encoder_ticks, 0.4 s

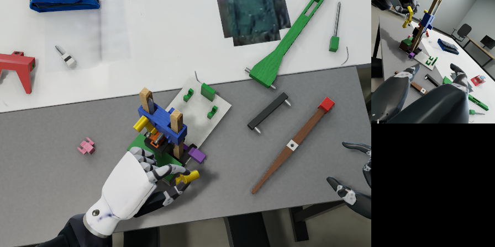R joints 7 -62 32 -25 5 -19 -44, 320 -249 177, 52 84 -16, 77 -38 51, 57, tips 21 83 175, 23 157 190, 2 93 123, -16 98 125, -34 101 121. L joints -23 38 -50 -25 27 -1 28, 324 6 202, 13 -97 -21, 46 -13 88, 12, tips 10 95 168, 13 131 178, 20 94 118, 37 92 111, 53 94 119. Camera 182 26 1018, 27 -3 -96, -11 -99 0
2132,1341,2416,1764,2109,1837,1543,57,21,83,175,23,157,190,2,93,123,-16,98,125,-34,101,121,1781,2485,1476,1762,2353,2034,2365,12,10,95,168,13,131,178,20,94,118,37,92,111,53,94,119

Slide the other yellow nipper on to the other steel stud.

2132,1341,2416,1764,2109,1837,1543,58,20,83,175,23,157,190,2,93,123,-16,98,125,-34,101,121,1872,2421,1530,1769,2377,2082,2496,0,10,95,168,13,131,178,20,94,118,37,92,111,53,94,119
